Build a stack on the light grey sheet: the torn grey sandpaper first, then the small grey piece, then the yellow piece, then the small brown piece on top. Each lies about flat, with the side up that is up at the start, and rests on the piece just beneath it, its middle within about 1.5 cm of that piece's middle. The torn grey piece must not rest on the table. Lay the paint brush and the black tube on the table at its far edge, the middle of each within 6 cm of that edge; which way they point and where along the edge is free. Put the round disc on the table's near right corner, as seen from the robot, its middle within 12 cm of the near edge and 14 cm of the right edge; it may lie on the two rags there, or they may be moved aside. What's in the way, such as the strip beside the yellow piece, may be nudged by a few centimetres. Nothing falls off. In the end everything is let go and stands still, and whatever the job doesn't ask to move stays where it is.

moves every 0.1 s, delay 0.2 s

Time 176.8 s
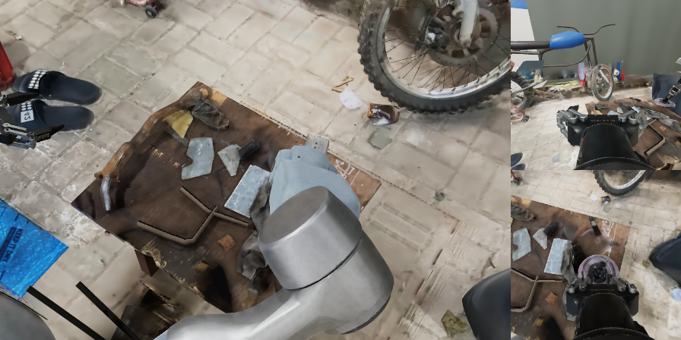C555 R524754397509594533596500473031e519622305 L403711437576528559562498421104e302721316

R482499477
R476500469
R484500481
R484500481
R482499476500499500490
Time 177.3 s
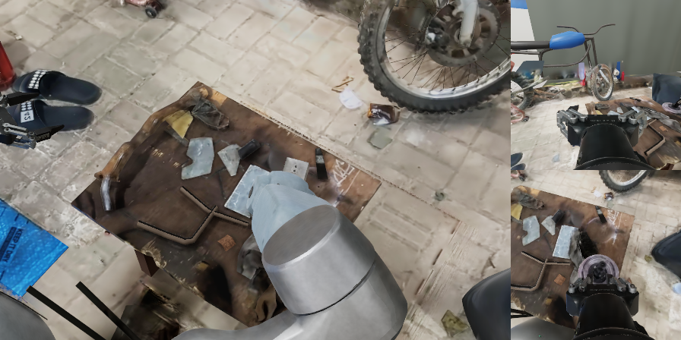C555 R515754385509594533597501474031e520618297 L403711437576528559562498421104e302721316

R475501469e508501477
R485501481e508504484
R484505485
R485509484
R483512479
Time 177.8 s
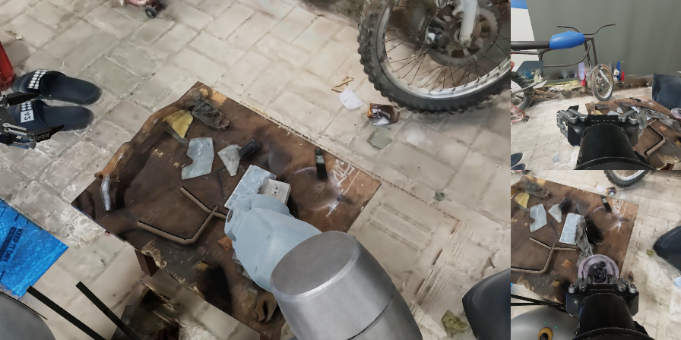C555 R507754375508594533597500475031e522617290 L403711437576528559562498421104e302721316

R487510482499499500490
R492506489e505506494
R496508496e506510497
R498510499
R499510500
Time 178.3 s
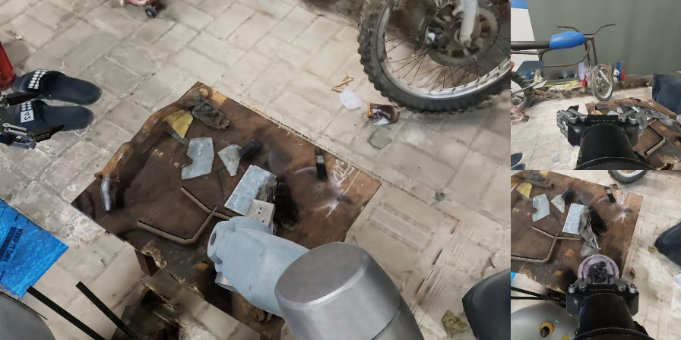C555 R501759368508594533597500475031e524619289 L403711437576528559562498421104e302721316

R501508501
R501508501
R502507500
R502507500
R502507500
